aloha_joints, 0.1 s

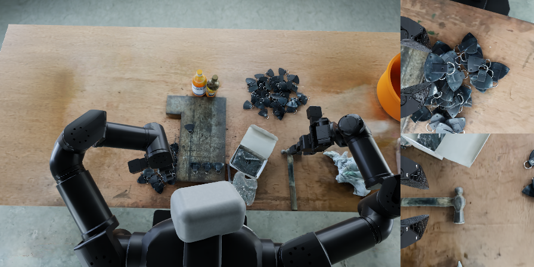R joints -85 -68 89 -80 -139 76 -48, 398 -408 130, -1 0 -100, 2 -100 0, 43. L joints -115 32 -135 -119 -72 -51 -15, 312 154 76, 0 0 -100, 94 33 0, 53. Camera 61 13 1271, 34 1 -94, 5 -100 1
[-2.001, 0.562, -2.350, -2.085, -1.257, -0.885, -0.266, 0.57, -1.490, -1.191, 1.558, -1.402, -2.420, 1.320, -0.842, 0.47]

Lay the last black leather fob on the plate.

[-1.956, 0.565, -2.325, -1.986, -0.955, -0.817, -0.484, 0.52, -1.490, -1.191, 1.558, -1.402, -2.420, 1.320, -0.842, 0.48]
